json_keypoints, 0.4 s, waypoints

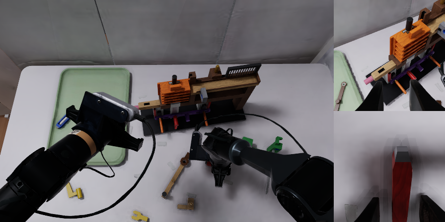R 257 -167 18, -3 -24 -97, 98 -18 1, 34. L 303 104 342, 72 -39 -58, -46 -89 2, 23. Camera 67 12 864, 41 -1 -91, -1 -100 0
{"right": {"points": [261.3, -138.8, 134.5, 230.7, -162.0, 17.6, 284.1, -172.0, 18.2]}, "left": {"points": [216.6, 150.8, 411.4, 292.7, 85.2, 342.4, 312.5, 123.0, 341.4]}}

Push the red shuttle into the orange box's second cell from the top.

{"right": {"points": [260.1, -142.4, 133.2, 228.4, -167.3, 17.0, 281.3, -177.4, 17.2]}, "left": {"points": [216.7, 150.9, 411.5, 292.6, 85.0, 342.5, 312.6, 123.2, 341.5]}}
